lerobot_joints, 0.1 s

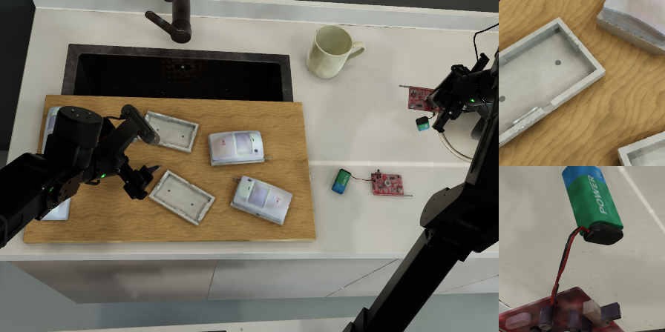R joints -31 128 138 -82 -19 102, 458 -485 144, 40 16 -90, -75 63 -22, 12. L joints -24 90 59 -14 19 22, 361 75 83, 45 -57 -68, -80 -60 -3, 70. Camera -5 -6 862, 40 -14 -91, -5 -99 12
{"right_j1.pos": -30.7, "right_j2.pos": 127.8, "right_j3.pos": 138.4, "right_j4.pos": -82.0, "right_j5.pos": -19.5, "right_j6.pos": 101.6, "right_grip.pos": 13, "left_j1.pos": -24.4, "left_j2.pos": 90.5, "left_j3.pos": 58.7, "left_j4.pos": -14.0, "left_j5.pos": 19.0, "left_j6.pos": 21.8, "left_grip.pos": 79}

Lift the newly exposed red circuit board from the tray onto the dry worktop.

{"right_j1.pos": -33.0, "right_j2.pos": 133.0, "right_j3.pos": 144.0, "right_j4.pos": -83.2, "right_j5.pos": -20.5, "right_j6.pos": 98.4, "right_grip.pos": 0, "left_j1.pos": -24.8, "left_j2.pos": 94.1, "left_j3.pos": 64.0, "left_j4.pos": -17.0, "left_j5.pos": 23.3, "left_j6.pos": 25.9, "left_grip.pos": 79}
